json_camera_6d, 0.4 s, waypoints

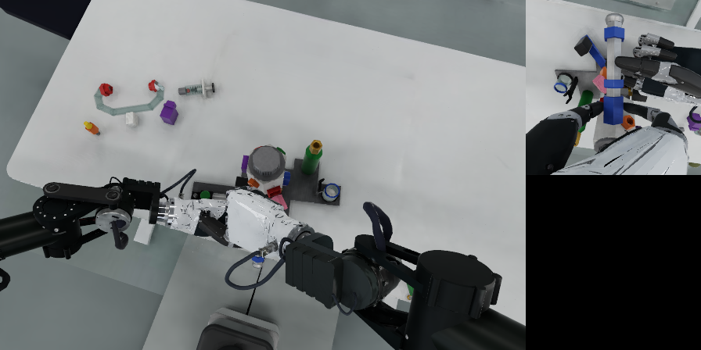R -4 73 595, 12 -7 99, -99 -10 11, 20, tips -1 106 196, -2 160 204, -11 117 143, -31 122 144, -48 129 144. L -6 114 614, 79 37 -49, 60 -29 74, 16, tips 26 107 197, 28 156 205, 31 119 145, 50 121 142, 66 128 140. Camera 760, -2 -27 -96
{"right": {"position": [-0.004, 0.073, 0.595], "rotation": [-0.088, 0.993, 0.078, -0.989, -0.096, 0.114], "gripper": 0.020, "thumb": [-0.001, 0.106, 0.196], "index": [-0.002, 0.160, 0.204], "middle": [-0.011, 0.117, 0.143], "ring": [-0.031, 0.122, 0.144], "little": [-0.048, 0.129, 0.144]}, "left": {"position": [-0.006, 0.114, 0.614], "rotation": [-0.127, 0.883, 0.452, 0.602, -0.294, 0.742], "gripper": 0.016, "thumb": [0.026, 0.107, 0.197], "index": [0.028, 0.156, 0.205], "middle": [0.031, 0.119, 0.145], "ring": [0.050, 0.121, 0.142], "little": [0.066, 0.128, 0.140]}}

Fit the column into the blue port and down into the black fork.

{"right": {"position": [-0.004, 0.074, 0.596], "rotation": [-0.087, 0.993, 0.078, -0.989, -0.096, 0.114], "gripper": 0.000, "thumb": [-0.001, 0.106, 0.196], "index": [-0.002, 0.160, 0.204], "middle": [-0.011, 0.117, 0.143], "ring": [-0.031, 0.122, 0.144], "little": [-0.048, 0.129, 0.144]}, "left": {"position": [-0.008, 0.113, 0.615], "rotation": [-0.122, 0.884, 0.452, 0.600, -0.297, 0.743], "gripper": 0.044, "thumb": [0.026, 0.102, 0.198], "index": [0.028, 0.161, 0.206], "middle": [0.031, 0.119, 0.145], "ring": [0.049, 0.121, 0.142], "little": [0.066, 0.128, 0.140]}}
